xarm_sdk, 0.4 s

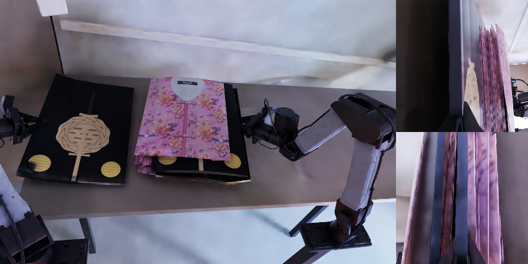R 408 -174 67, 74 60 -31, -4 -41 -91, 8. L 406 469 46, 51 -81 -27, -3 -33 94, 2. Camera -256 190 755, 65 -22 -73, -14 -97 17
right.set_servo_cartesian([408.3, -174.3, 66.8, -108.6, -16.1, -45.6])
right.set_gripper_position(70)
left.set_servo_cartesian([406.2, 468.9, 46.2, 106.1, -11.0, 29.2])
left.set_gripper_position(20)

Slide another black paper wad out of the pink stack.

right.set_servo_cartesian([401.6, -180.6, 45.4, -112.3, -15.6, -44.7])
right.set_gripper_position(0)
left.set_servo_cartesian([407.5, 475.8, 47.4, 106.1, -11.4, 29.6])
left.set_gripper_position(385)
